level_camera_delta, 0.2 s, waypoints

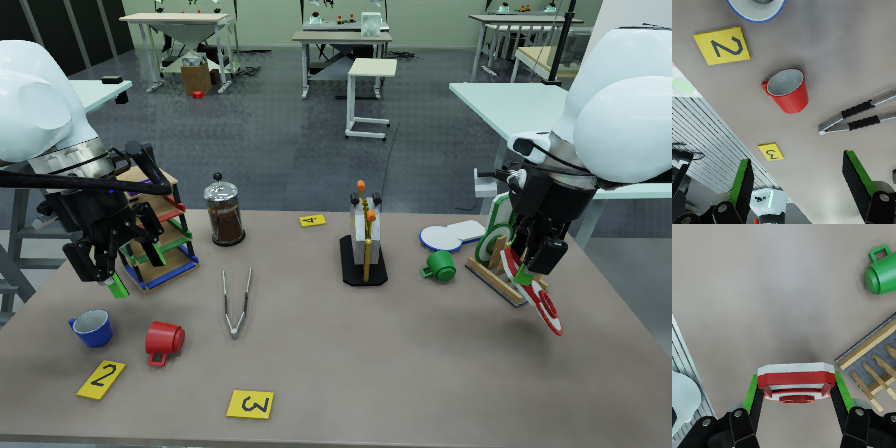R 295 397 466, -13 99 4, 21 -1 98, 64. L -303 413 448, 29 94 -17, 29 9 95, 80. Camera 563, 0 57 83, 100 -1 0

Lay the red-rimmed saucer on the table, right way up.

R475526476498476478460 L492540492497478488498
